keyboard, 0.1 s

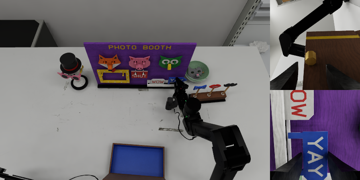R 198 802 501, -19 0 98, 0 -100 0, 38. L -46 755 18, 98 -7 20, 2 97 25, 38. Camera 908, -1 87 49, 100 1 0

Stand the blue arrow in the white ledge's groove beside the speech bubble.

R> f3 x38
